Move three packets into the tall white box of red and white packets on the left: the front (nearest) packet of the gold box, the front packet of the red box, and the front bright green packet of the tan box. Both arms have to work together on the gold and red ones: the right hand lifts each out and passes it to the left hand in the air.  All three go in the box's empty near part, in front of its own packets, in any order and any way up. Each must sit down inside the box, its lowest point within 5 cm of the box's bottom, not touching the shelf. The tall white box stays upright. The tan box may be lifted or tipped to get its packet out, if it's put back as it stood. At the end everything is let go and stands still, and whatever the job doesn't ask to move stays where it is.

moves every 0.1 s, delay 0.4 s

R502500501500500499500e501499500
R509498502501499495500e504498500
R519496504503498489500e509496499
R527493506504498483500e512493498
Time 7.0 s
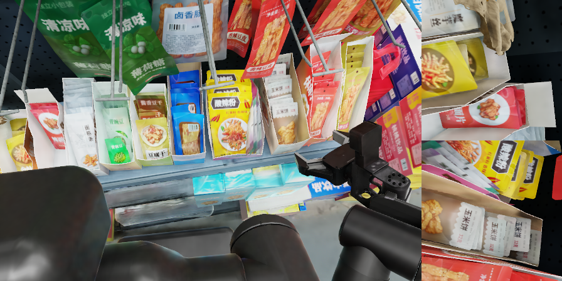C569 R563652308459558571587501549106e547635196 L375652288510557582599503486107e399623165

R533491507505497479500e516491498
R534488508506495477500e518490499
R535486509506493474500e520488499
R532483510506491472500e522486500
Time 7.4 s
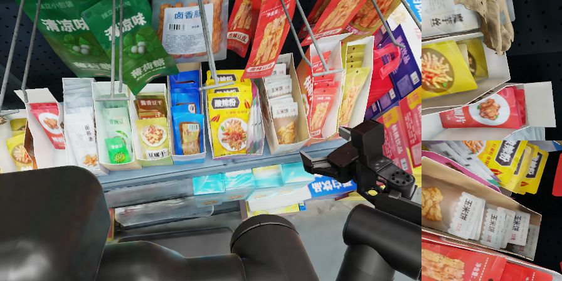C569 R570650311466560573585485551106e550633196 L375652288510557582599503486107e399623165

R528482510505490472500e523485501
R523483509504488473500e523485502
R518484509504486473500e522485503
R513486508503486475500e521485503
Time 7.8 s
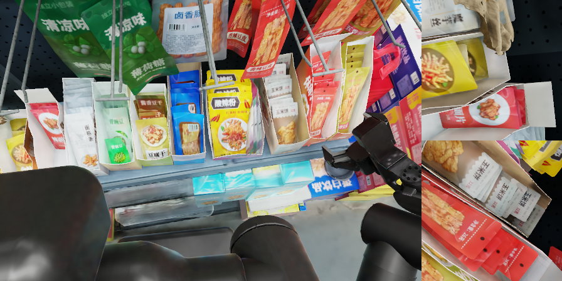C569 R583643316481560578567450555106e558629197 L375652288510557582599503486107e399623165

R508489506502486477500e519485503
R505492504501486480500e517486504
R503496502500487483500e515487504
R502498502500489486500e512489504
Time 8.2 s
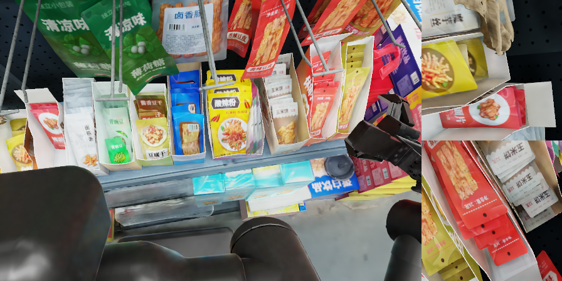C569 R590636320489559580530426560106e566623198 L375652288510557582599503486107e399623165

R501499501499492490500e509492503
R501500500499495494500e506495502
Re502498501
hold
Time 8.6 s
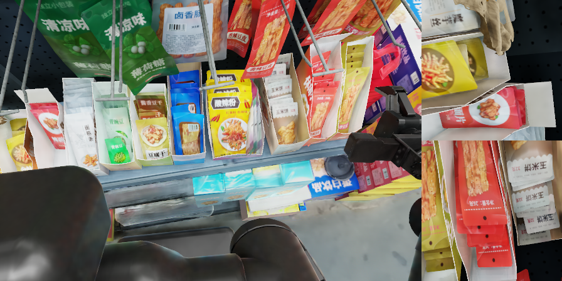C569 R590634322489560579498420560106e572618200 L375652288510557582599503486107e399623165

hold
hold
hold
hold
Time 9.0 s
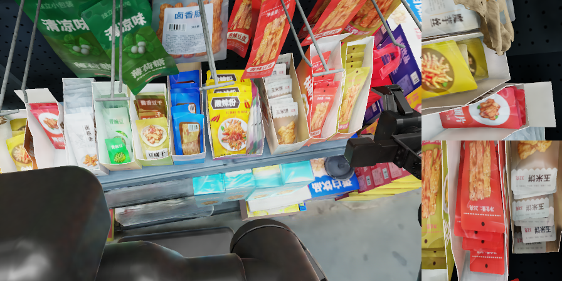C569 R590634322489561578492421560106e574617200 L375652288510557582599503486107e400623165

hold
R501499506498500500460 L505498501501500497483
R502499512496500500460 L511496501501501494483
R501499515496500500460 L514494502502501493488e493493496
R501500510497500500460 L509495502502501496500e487489494
R501500510497500500474 L507499499500501497500
R501500512496500500486 L510497500501501495500
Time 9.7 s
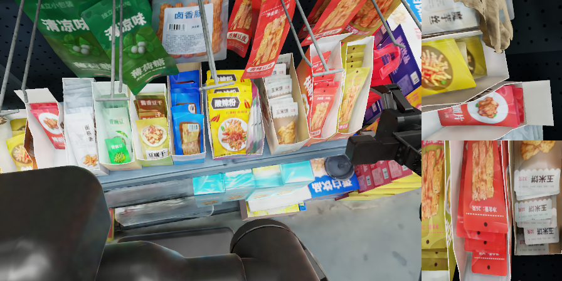C569 R591634323490563577491422562089e575616202 L377651288512556582599500486098e400623165

R500499513496500500500 L511495501501501494500e491492496
R501499511497500501500 L510495502501501495500e485488495
R501500510497500501500 L507499500500501497500
R501500510497500500500 L508498500501501496500
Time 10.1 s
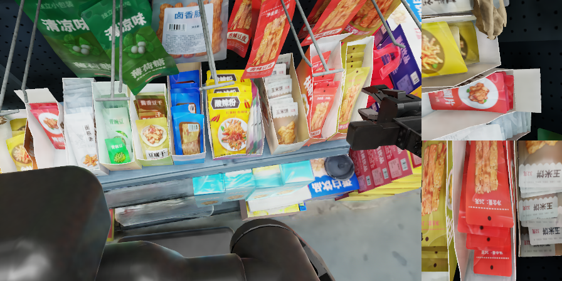C569 R592634328491567573490426566041e579614207 L381649289517553583598493484090e397621164

R500499509 L508497501501501496500e488488496
R500500508498500500500 L507498501501500496500e483484495
R500501507497500501500 L506501499500501497500
R500500506 L506500499500501497500
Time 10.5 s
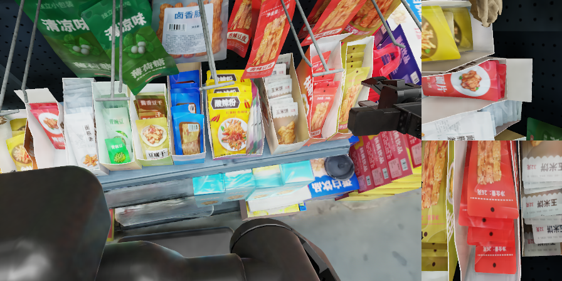C569 R593633333491571570490430570040e584611212 L386647290522550584597486482090e394617162

R501500505499500500500 L504499500e487489498
R500500505498500500500 L504499500500500498500e484485498
R499500505 L505501499499501498500
R500500504 L505500500500501498500
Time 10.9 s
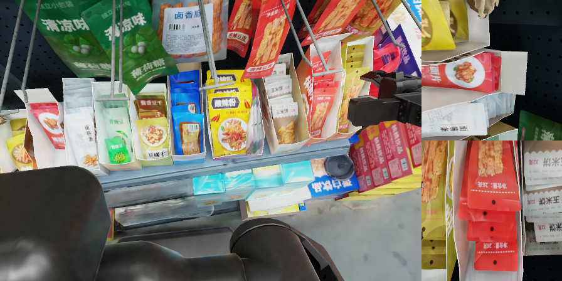C569 R593633335491573568490432572040e586609216 L388647290525547585597482482090e391614161

R500501504499500501500 L504499500501500498500
R500500505498500500500 L504499500501500498500e488489499
R500500504 L503499500500500498500e485486499
R499500504 L504501499499501498500
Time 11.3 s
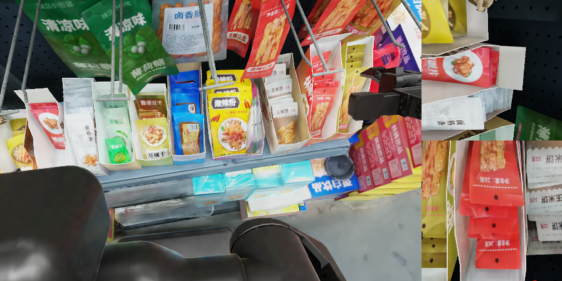C569 R594633337491574566489433574040e587608218 L390646290527546585596479481090e386610160

R500501504498500501500 L504500500500501498500
R500500505 L504499500
R500500505 L504498501501501498500e492493500
R500500504499500500500 L504498501501501497500e491492501
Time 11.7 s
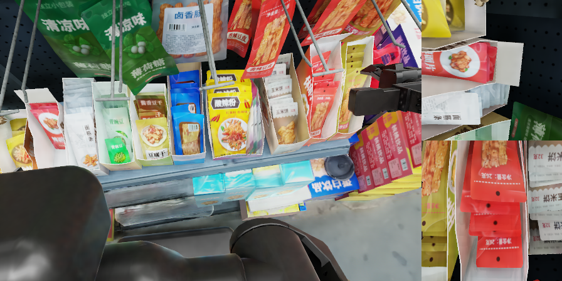C569 R594633339492576565489435575040e588607220 L391645291528544585595476481090e384608160

R500500504 L504501499
R499500502 L502501500
hold
hold
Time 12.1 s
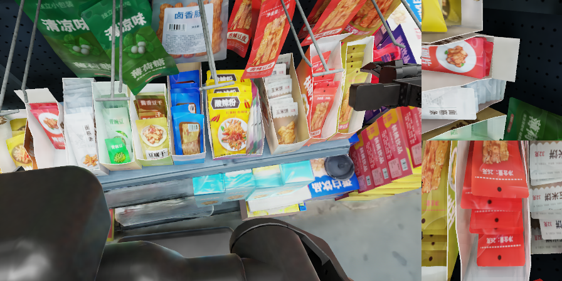C569 R594633340492577564489436576040e589606222 L393644291530542585594474479090e383607160

hold
hold
R500503505 L505498500501500497500
R501506510499500501500 L511495501501501494500
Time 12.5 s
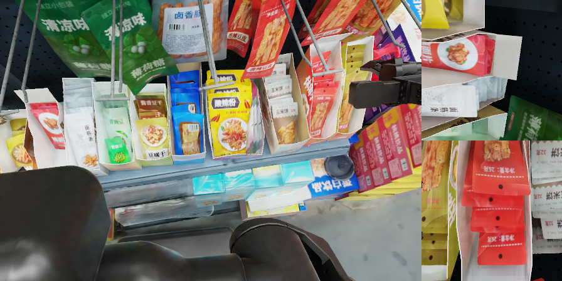C569 R594633341492577563489436576040e590605223 L393645291531543585594473479090e382606160

R502507512 L513494502501501493500
R502507512 L513494502502501494500
R502508511499500499500 L514494501502501493500e498499501
R502508511 L514494501502501493500e496498501
R502509510499500500500 L513497501501501494500
R501510509 L513496501501501493500
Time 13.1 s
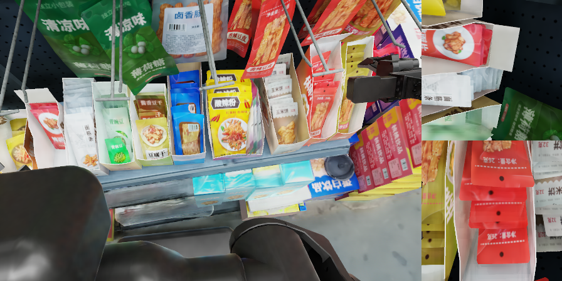C569 R594635345491577563489437577040e591603226 L397643292535539585592467478090e382607161

R500511508498500500500 L513495501501501493500
R500513506 L513495501501501493500
R501512501 L513495501501501493500
R501511495 L513495501501501493500e498501502
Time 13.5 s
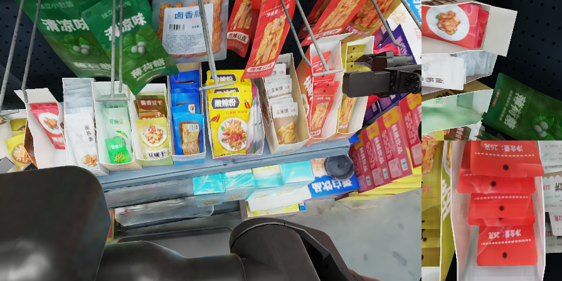C569 R595639349491578562489438577040e592601230 L404641292540532586587458475090e382608161

R502504490498501500500 L513495501500500493500e497500502
R501498487 L514497500499501493500
R502496486498500500500 L515495500500501493500
R503496485 L515495500500501493500
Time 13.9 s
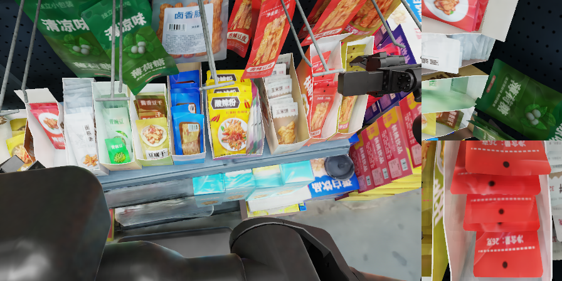C569 R595643351491579561489439578040e593600232 L408639293544527586583451473090e382609161

R503496485498500499500 L514495500499500492500
R502497485 L514495500499500492500
R502497485 L514495499499500492500
R503498485498501500500 L514496499499500492500
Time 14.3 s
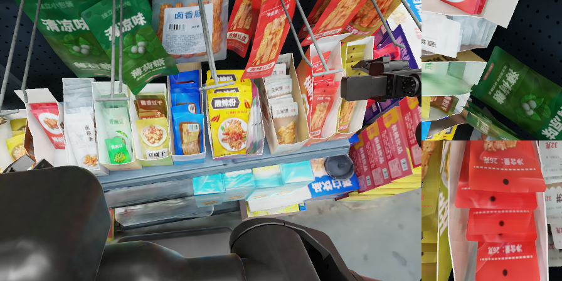C569 R595641346491580559489440579040e592601229 L414637293547523585577443473090e382610162

R503499485497501500500 L515496499498501493500e498501502
R502498485497500500500 L514496499498501493500e496501502
R502497485497500500500 L515496498498501493500
R502497485497500500500 L515497498497500492500
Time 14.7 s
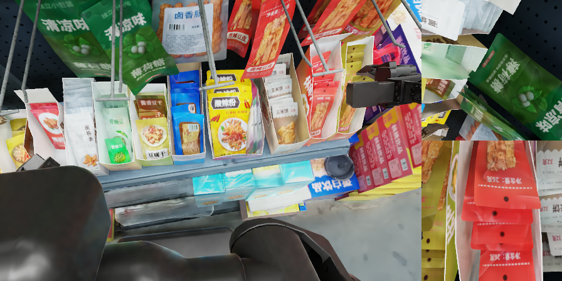C569 R596639341492581558489442580040e591603225 L420636293549518585570434473090e384612163

R502498485497500499500 L515496498497500492500
R502499485496500499500 L514496498497500492500
R502499484495500499500 L514496498497500492500
R502499485495500500500 L514497498497500493500e500502502
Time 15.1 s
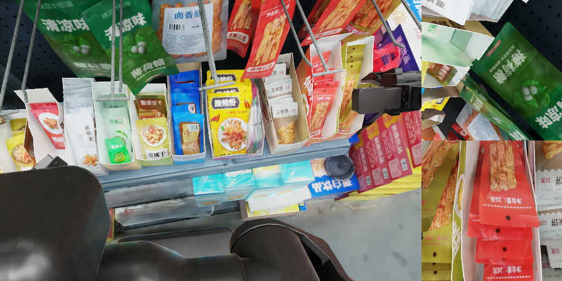C569 R597638335492584554489445583040e590604222 L426635293552516584563426475090e384613163

R501499491497500500500 L509497499499500496500e496501502
R502500492496500499500 L509497499499501496500
R501500489495500499500 L510498499498501495500
R501499491496500500500 L509498499498500495500
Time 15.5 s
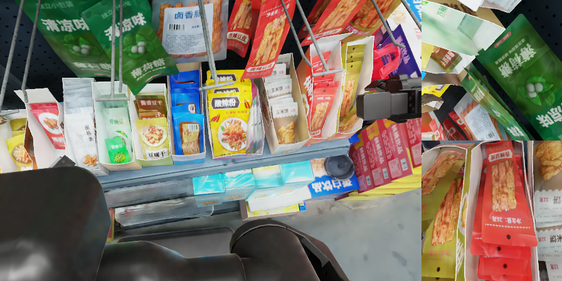C569 R598638328493588548488452587040e590603219 L432634292553513584553418479090e385615163

R501500492496500500500 L508499499498500496500
R502500491495500499500 L508498499498500496500
R502500492496500499500 L507498499498500496500
R501500494497500500500 L506498499498500496500
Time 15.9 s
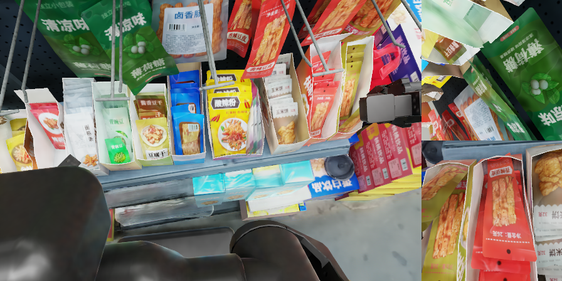C569 R598637325494590543488457589040e590602219 L436633292555512583548414480090e385616164

R501500494496500500500 L506498499499500496500e497500501
R501500494496500499500 L506498499499500497500e497500502
R501500495497500499500 L506499499499500497500
R501500495497500500500 L505498499499500497500
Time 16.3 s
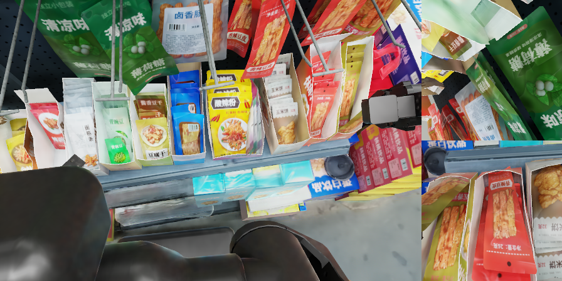C569 R599638321495593537487462592040e590602219 L438633292556511582543411483090e386617164

R501499496 L504498500
R502500496498500499500 L503499500499500498500
R501500496e502491498 L503499500
R501500496498500499500e503490498 L503499500499500498500
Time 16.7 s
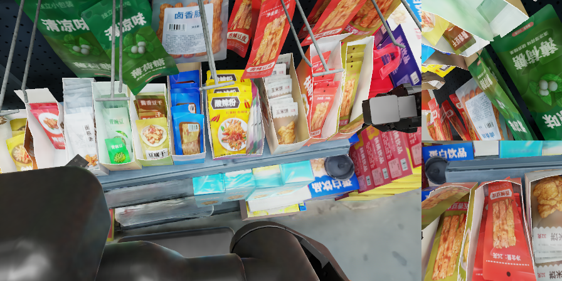C569 R599638319495594533487467593040e590600219 L441632291556510582539409484090e386617164

R501501495497500499500 L503499500e497500502
R501501495497500500500 L504499500499500498500e497500502
R501500495497500500500 L505499499499500497500
R501500495497500500500 L504499499
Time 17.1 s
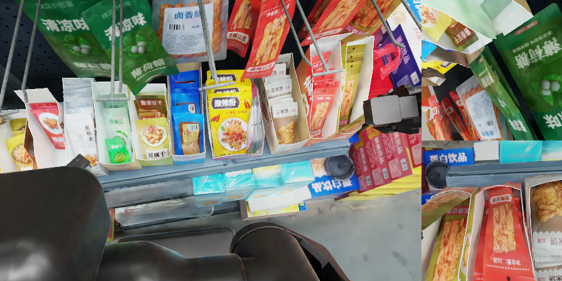C569 R599638318496595531487468594040e591599218 L442632291556509582537408485090e387617164

R501500495497500500500 L503499500499500498500
R502501495497501499500e503490499 L503499500499500498500
R502501497e503489498 L502499500
R500501498
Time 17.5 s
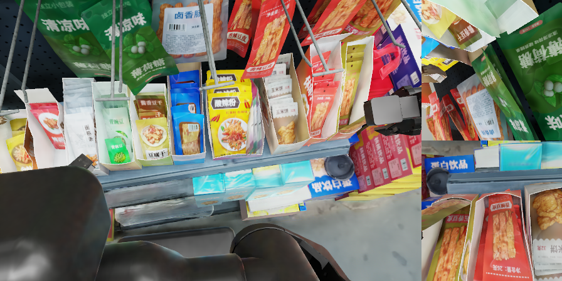C569 R599638316496596528487472595040e591597218 L444631291557509582534407486090e386618165

hold
hold
hold
hold
